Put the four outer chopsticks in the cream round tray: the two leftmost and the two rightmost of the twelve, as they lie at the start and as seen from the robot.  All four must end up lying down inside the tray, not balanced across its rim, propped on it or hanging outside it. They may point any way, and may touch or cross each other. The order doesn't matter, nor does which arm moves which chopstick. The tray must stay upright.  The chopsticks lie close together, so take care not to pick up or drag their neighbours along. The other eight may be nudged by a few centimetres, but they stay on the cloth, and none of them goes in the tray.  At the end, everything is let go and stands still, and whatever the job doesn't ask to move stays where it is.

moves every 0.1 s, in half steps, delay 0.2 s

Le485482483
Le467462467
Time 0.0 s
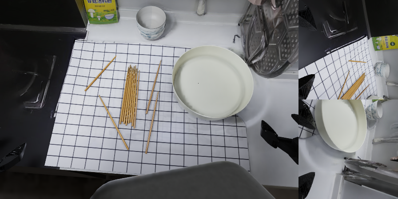C568 R600662303485557581598497520093e580655186 L404663288538558572589500454093e427643174

L498504496e460450459
L496504494e461448463
L498504494e461446465
L498504494e461444469
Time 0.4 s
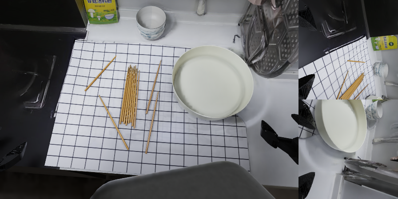C568 R600662303485557581598497520093e580655186 L405663288538557573589499454093e421636168

L498504494e462442473
L496504496e462440477
L496504496e462438479
L498504494e462436483
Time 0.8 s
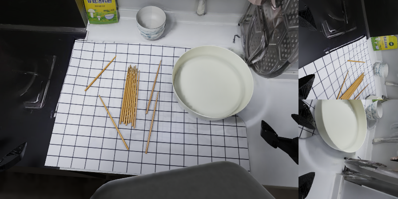C568 R600662303485557581598497520093e580655186 L405663288538557573589500454093e414626164

L498504494e465434487
L498504496e465434491
L498506496e465434495
L498506496e468432499
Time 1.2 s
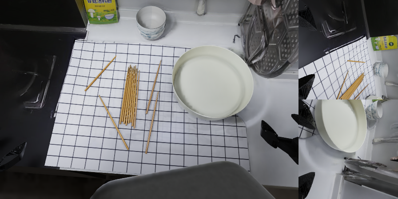C568 R600662303485557581598497520093e580655186 L404663288538557573589500454093e407613161

L498506494e468432503
L500504494e468432507
L500504496e479452508
L498504496
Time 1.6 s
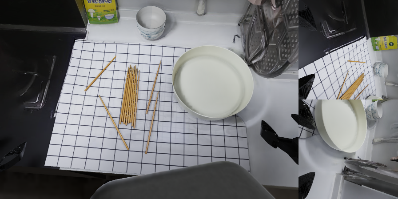C568 R600662303485557581598497520093e580655186 L404663288538558573589500454093e401601161

hold
hold
hold
hold
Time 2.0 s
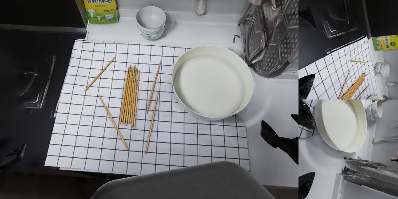C568 R600662303485557581598497520093e580655186 L404664288537559572589500454093e398597164

L515504517498502500500
L529506534496502502500
L551508558496506504500
L566512575494508504500
L584516589492508503500
L590516599492510505500
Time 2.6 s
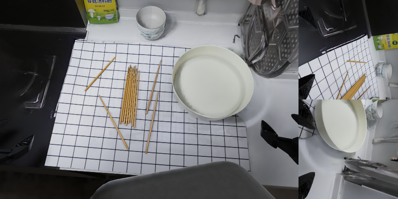C568 R600662303485557581598497520093e580655186 L412666298537562569588500453093e391599174

L595516601490512505500
L591518601491510507500
L589520601491510507500
L588522599491510507500
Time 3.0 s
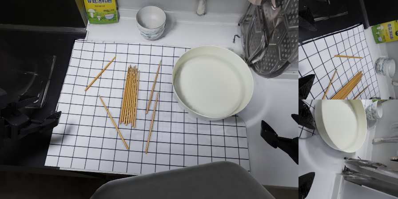C568 R600662303485557581598497520093e580655186 L429669319538567563586500449093e380598202

L574522590491510509500
L565522577491508509500
L547518558495506506500
L536516541494506504500
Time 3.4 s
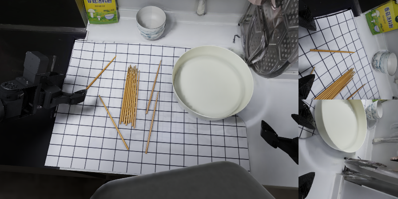C568 R600662303485557581598497520093e580655186 L447672339539572557583499444093e379587237

L513514517
L504504506
hold
hold
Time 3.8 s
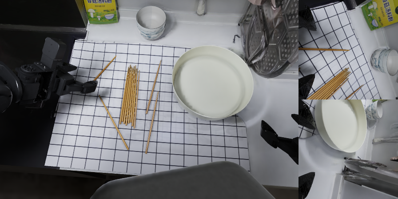C568 R600662303485557581598497520093e580655186 L450674343539574554582499442093e383582248

hold
L505510512500500502460
L512518521500500502460
L519530533500500500460
L522538542500500500460
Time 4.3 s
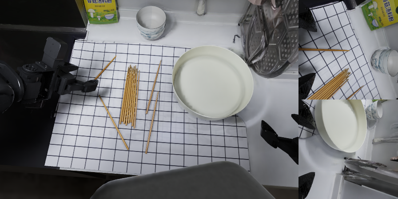C568 R600662303485557581598497520093e580655186 L452676346539574555582500443064e386582253

L522546544500500502467
L524548546500500502477
L519550535500500500488
L514548523
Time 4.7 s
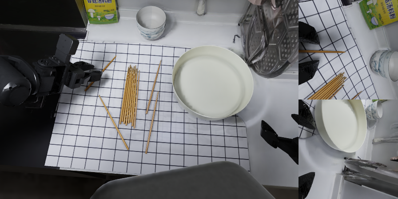C568 R600662303485557581598497520093e580655186 L456684355538574555582500443027e392583261

L505540510
L502528502
L500512500
L500504500
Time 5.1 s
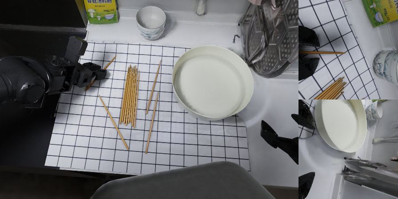C568 R600662303485557581598497520093e580655186 L458691358538574555582500443024e396586267

hold
hold
L500504498498502502494
L500504498498502502494
L500504498500500500489
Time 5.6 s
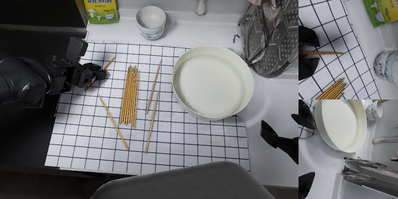C568 R600662303485557581598497520093e580655186 L458692358539574555582500443021e397587268

L498504498500500500490
L498504496500500500491
L498504496498500500493
L498486496498500500494
